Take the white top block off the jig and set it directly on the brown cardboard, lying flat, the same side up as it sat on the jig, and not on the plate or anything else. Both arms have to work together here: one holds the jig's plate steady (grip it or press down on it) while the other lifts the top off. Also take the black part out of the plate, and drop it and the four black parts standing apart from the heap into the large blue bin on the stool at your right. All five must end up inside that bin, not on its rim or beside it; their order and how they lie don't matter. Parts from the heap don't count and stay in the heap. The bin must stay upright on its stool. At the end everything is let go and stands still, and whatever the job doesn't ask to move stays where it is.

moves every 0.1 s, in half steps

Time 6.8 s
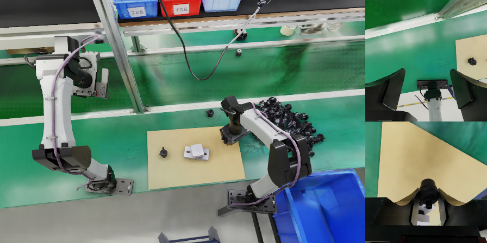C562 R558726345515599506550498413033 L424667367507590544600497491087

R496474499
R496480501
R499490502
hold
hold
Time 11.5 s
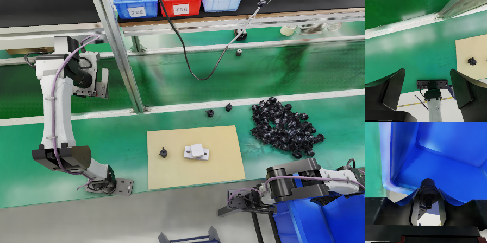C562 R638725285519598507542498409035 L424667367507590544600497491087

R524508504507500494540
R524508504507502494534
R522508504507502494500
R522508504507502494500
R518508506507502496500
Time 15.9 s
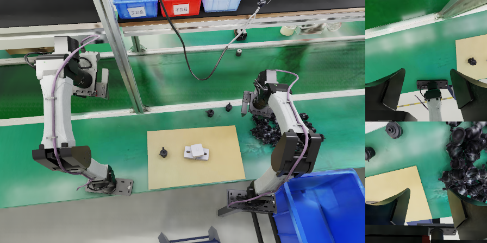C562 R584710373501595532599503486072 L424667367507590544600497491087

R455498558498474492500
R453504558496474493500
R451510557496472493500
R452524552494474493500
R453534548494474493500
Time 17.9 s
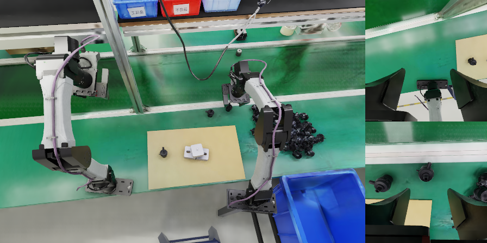C562 R570724395497595531600500510072 L424667367507590544600497491087

R487508506
R486508504
R488508503
R494504502
hold
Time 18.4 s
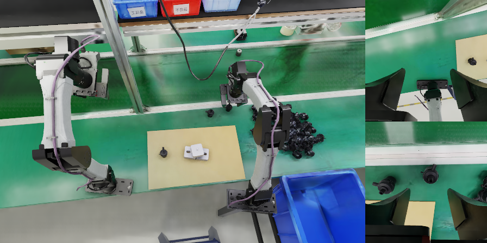C562 R567725395496595531600501510072 L424667367507590544600497491087

R504500501
R504500501
R504500499
R504500499
R504500499
R504500499
R504500499
R504500499
hold
R508524508501502498500
R513548517
R513564517
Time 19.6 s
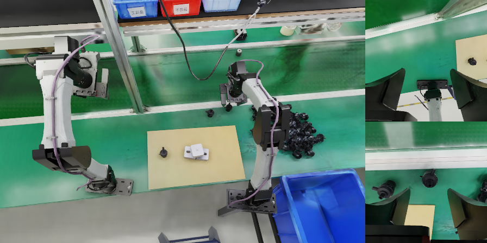C562 R567728398497594533600500509072 L424667367507590544600497491087

R511574510
R509568502
R509558504
R509540502498500501495
R508526498498500501495
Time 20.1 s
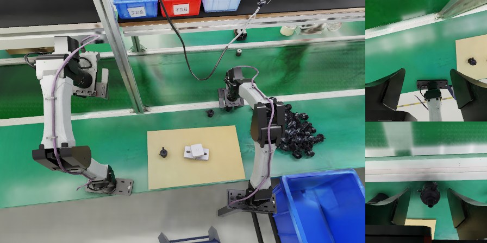C562 R567738399497595532600500509070 L424667367507590544600497491087

R509516495498500501460
R509510494498502501460
R510512491496502501460
R510512489496500499469
R508510492496500499470
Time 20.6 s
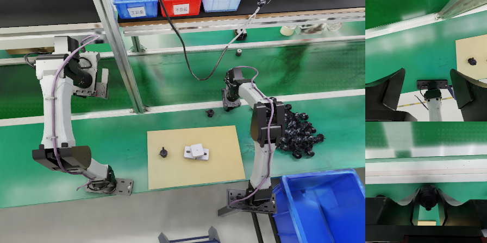C562 R567738399497595532600500509031 L424667367507590544600497491087

R508510492496500499470
R508470485
R507430480
R506406484498500501490
R503382495504500501490
R496388507511498501490
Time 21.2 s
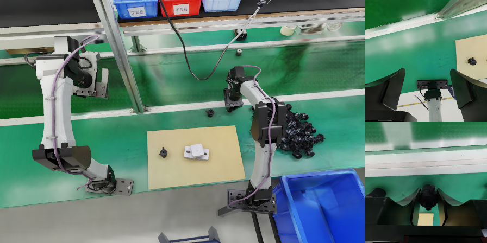C562 R569736397499596527600499507031 L424667367507590544600497491087

R492404508513498501490
R490422503511498501490
R490434501509496502490
R491434505511496501490
R491434506513498501490
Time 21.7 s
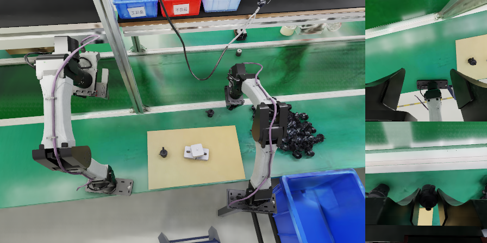C562 R569731397498596528600500507031 L424667367507590544600497491087

R490438509513498501490
R492454508511498501490
R495480505
R496504499
R497514497
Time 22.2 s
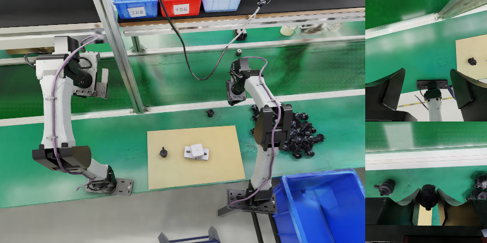C562 R569722398498594534600500507031 L424667367507590544600497491087

R497514497
R498514499
R498512499
R498512499
R498512499
R498512499
R498512499
R498512499
R499512498
R499512498
R499510498
R499510498
R500510500
R500508500
R501506502
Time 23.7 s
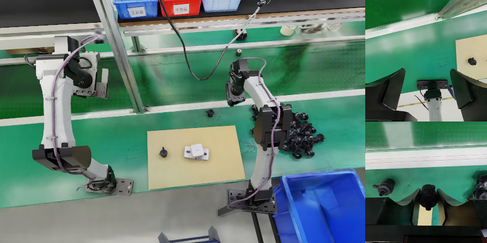C562 R569723398498594533600500508031 L424667367507590544600497491087

hold
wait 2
R509478487500506500490
R519458470498514501490
R531442452498520501490
R543424437499526502490
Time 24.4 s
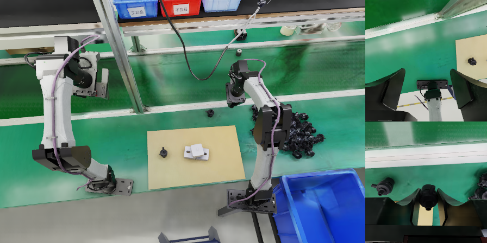C562 R569724395498595530600500506031 L424667367507590544600497491087

R553410426502530501490
R561406426504534501490
R564422421504534499490
R563442417501534498490
R561460411499534498490
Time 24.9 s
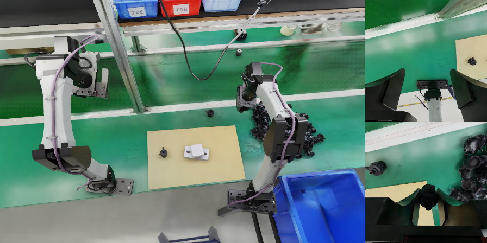C562 R578715382502595531599501490031 L424667367507590544600497491087

R561466411499532498490
R562468415502532499490
R561468417504532499490
R561470419504534499490
R560470422505534497490
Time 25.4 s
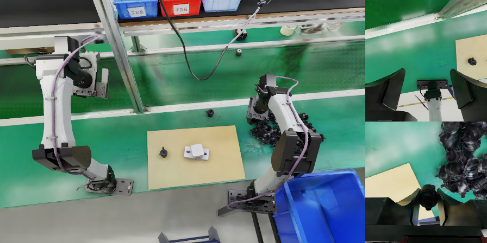C562 R588715366506596526596501473031 L424667367507590544600497491087

R558472424505536497490
R558476422505536497490
R558478422505536497490
R558482422505536497490
R556484423505534497490
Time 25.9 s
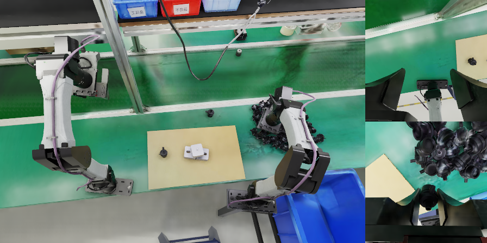C562 R598715351510597523589501455031 L424667367507590544600497491087

R554486423503534497490
R554488423503532497490
R552490422503530497490
R551492418503526497490
R547492421503524497490
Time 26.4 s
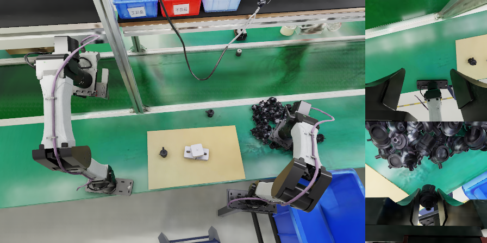C562 R609717336515597520578501437031 L424667367507590544600497491087

R545492422503520497490
R544494424503518497490
R541496423501516498490
R540498425504516499490
R539500428504514499490
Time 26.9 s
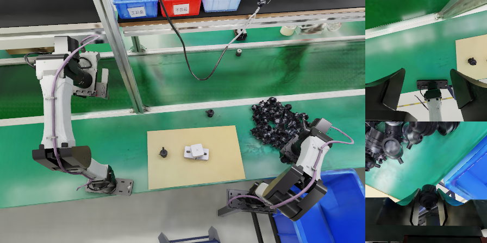C562 R619719321519597515566498425031 L424667367507590544600497491087

R537500430506514498490
R538498434506512498490
R541498435507510496490
R543500437507510496490
R541502437507508496490
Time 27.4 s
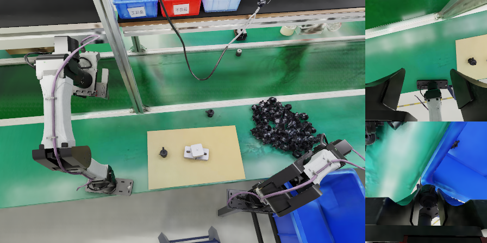C562 R628722305519597511556499417031 L424667367507590544600497491087

R543504437505508497490
R542506439505508497490
R526506460
R524504467504504499490
R523502469504504499490
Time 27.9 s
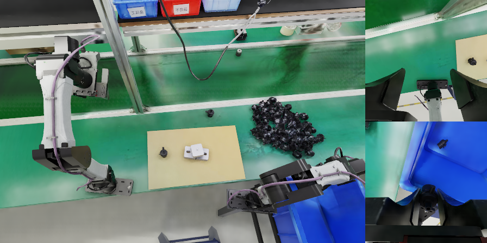C562 R635724295521597510550498413031 L424667367507590544600497491087

R524504467504508499490
R522498473505506497490
R522494482505504495490
R521492484505504497490
R519492485505506497490
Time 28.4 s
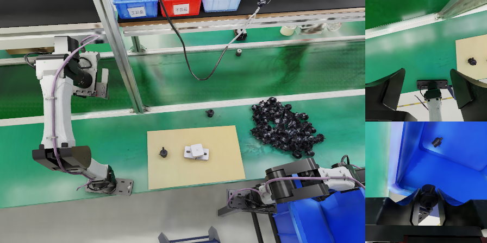C562 R637727289519598508545499411031 L424667367507590544600497491087

R519490487505506497490
R522486488507504494490
R522484490507504494490
R524484489506504492490
R523480494506504492490
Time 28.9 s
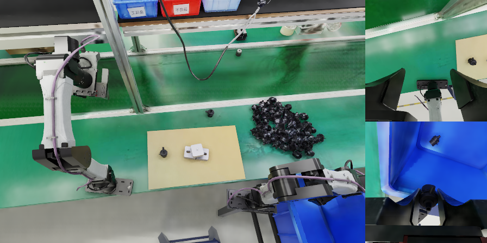C562 R638728286518598508542499409031 L424667367507590544600497491087

R522478498506502492540
R519478501504502493540
R517478502504502493536
R515480502504502493500
R515478502504502493500
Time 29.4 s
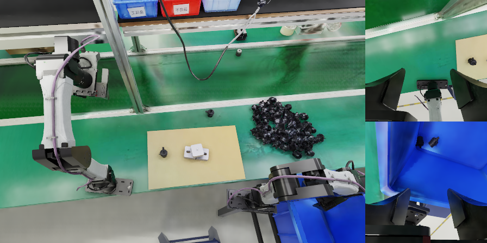C562 R639728286519598508542499409071 L424667367507590544600497491087

R513482503505502495500
R507486502
R501492502
R496496501
R496496499
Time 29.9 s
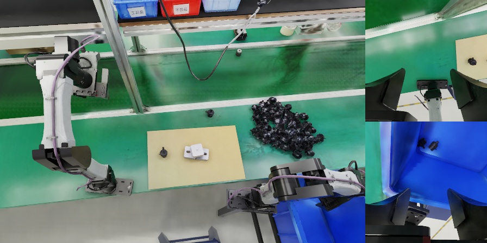C562 R642726286522597510541500409071 L424667367507590544600497491087

R498496499
hold
hold
hold
hold
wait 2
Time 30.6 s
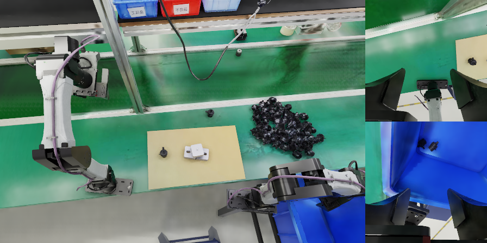C562 R642725286522597510541500409071 L424667367507590544600497491087

hold
hold
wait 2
R482498519502490499500
R463496539504480499500
R445498556504472499500
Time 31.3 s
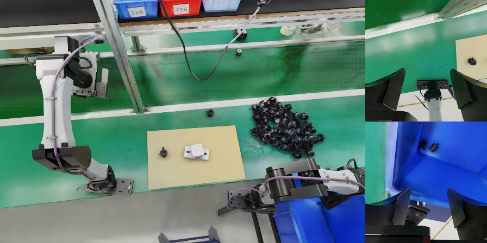C562 R641723288525596512545499411071 L424667367507590544600497491087

R427506567505466503500
R418516565504468507500
R417516562505472509500
R419514561503476510500
R419514561503478510500
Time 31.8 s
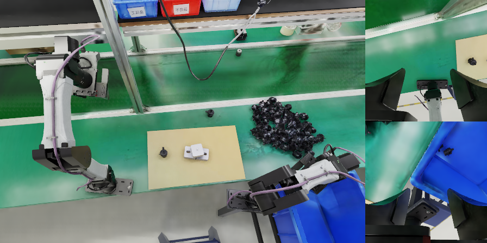C562 R630721301524595520563500423071 L424667367507590544600497491087

R420516559503480510500
R421516554502480508500
R423516554500482508500
R425516553500482506500
R429516550497482505500
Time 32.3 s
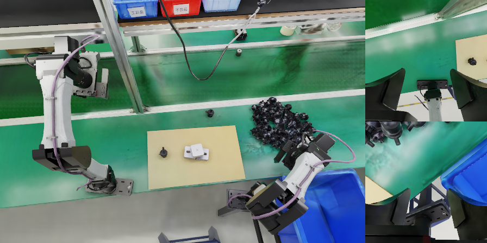C562 R614720316517594530580505440071 L424667367507590544600497491087

R432518547497482503500
R436516546496484501500
R442516547498484499500
R447514549499484496500
R451512557501482496500
